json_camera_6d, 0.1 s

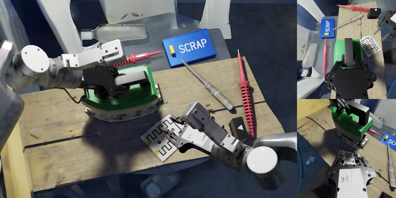R 57 64 984, -69 -29 66, 58 -77 27, 28. L -63 -40 982, 68 7 73, 25 91 -32, 22. Camera 1119, 0 -33 -95
{"right": {"position": [0.057, 0.064, 0.984], "rotation": [-0.427, -0.573, -0.700, 0.584, -0.765, 0.270], "gripper": 0.028}, "left": {"position": [-0.063, -0.040, 0.982], "rotation": [0.685, -0.400, -0.609, 0.249, 0.914, -0.321], "gripper": 0.022}}

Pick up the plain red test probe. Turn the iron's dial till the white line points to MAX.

{"right": {"position": [0.057, 0.064, 0.984], "rotation": [-0.427, -0.572, -0.700, 0.584, -0.766, 0.270], "gripper": 0.028}, "left": {"position": [-0.064, -0.035, 0.995], "rotation": [0.680, -0.399, -0.615, 0.247, 0.915, -0.319], "gripper": 0.000}}
